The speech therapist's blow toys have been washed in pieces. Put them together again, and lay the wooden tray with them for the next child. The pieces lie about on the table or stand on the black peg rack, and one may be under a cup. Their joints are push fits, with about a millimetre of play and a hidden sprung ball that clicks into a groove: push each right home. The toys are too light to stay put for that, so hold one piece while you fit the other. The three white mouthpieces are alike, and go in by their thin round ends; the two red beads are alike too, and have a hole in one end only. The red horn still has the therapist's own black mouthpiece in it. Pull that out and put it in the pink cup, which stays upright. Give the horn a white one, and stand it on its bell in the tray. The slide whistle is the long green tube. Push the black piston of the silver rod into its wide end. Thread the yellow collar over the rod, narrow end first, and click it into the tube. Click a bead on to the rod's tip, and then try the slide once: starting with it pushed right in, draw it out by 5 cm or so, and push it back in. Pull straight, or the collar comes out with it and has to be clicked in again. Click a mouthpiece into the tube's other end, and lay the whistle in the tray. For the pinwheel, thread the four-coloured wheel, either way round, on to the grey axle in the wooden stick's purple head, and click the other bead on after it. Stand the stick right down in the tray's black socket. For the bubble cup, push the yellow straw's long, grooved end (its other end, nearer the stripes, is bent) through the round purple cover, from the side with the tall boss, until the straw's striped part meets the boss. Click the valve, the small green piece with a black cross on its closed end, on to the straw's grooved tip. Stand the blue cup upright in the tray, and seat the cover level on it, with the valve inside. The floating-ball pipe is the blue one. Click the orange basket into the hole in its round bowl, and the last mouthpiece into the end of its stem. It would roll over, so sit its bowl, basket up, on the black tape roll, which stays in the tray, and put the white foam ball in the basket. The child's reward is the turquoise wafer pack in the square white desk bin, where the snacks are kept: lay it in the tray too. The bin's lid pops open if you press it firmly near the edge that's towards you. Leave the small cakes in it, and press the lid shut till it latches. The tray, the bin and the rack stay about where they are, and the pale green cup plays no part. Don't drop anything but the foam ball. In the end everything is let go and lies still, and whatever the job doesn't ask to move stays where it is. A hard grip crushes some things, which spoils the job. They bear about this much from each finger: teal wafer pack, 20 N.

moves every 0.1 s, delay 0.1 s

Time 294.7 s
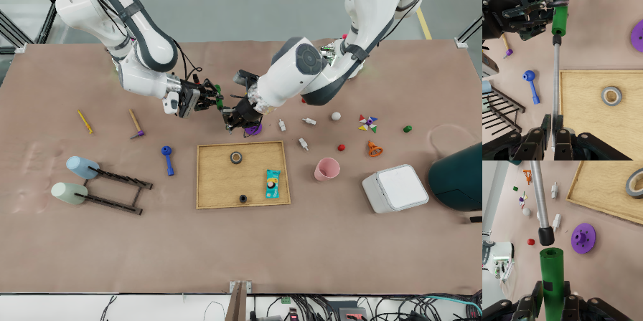C570 R479692385577561518450575458024e380568441 L489670341448585501585552503007e610579414

L503505501
L502507502502501501494
L501508502503501502494
L501509503503501502494
L499507504502501502494
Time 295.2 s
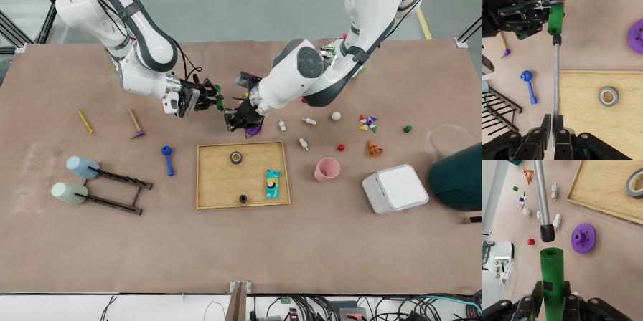C570 R479691385577561518450575458024e380568441 L491671340449586502586551504007e610580414

L498505506502502502494
L496503507501502502494e505502495
L496502508501502502494
L497502506
L499503504
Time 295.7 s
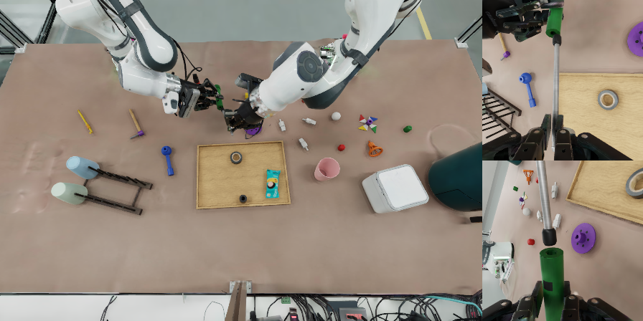C570 R479691385577561518450575458024e380568441 L491672341448585504586552505007e610580412

L499503504
L499503504
L499502504
L499502504
L499502504
L499502504
L499502504
L500503503
L501503502
